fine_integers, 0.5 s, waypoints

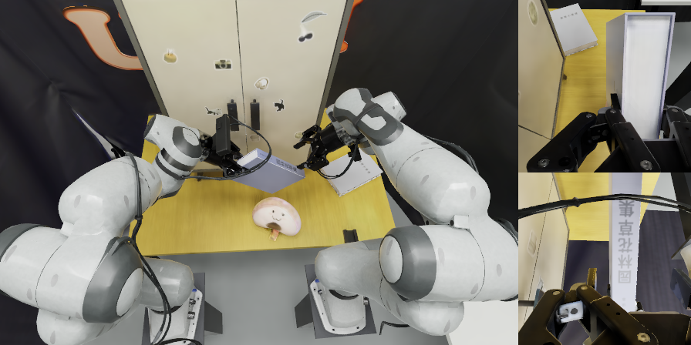R 364 -164 469, 0 71 -71, -100 0 0, 75. L 362 8 439, 0 -71 -70, -100 0 0, 35. Camera -154 -5 1313, 49 -3 -87, -7 -100 -1
36396,-16351,46887,-17639,17560,7319,7500,36190,820,43947,17567,-17604,7355,3517

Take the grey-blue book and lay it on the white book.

36231,-11162,41491,-17663,17563,7307,7560,36171,839,43963,17567,-17598,7361,0
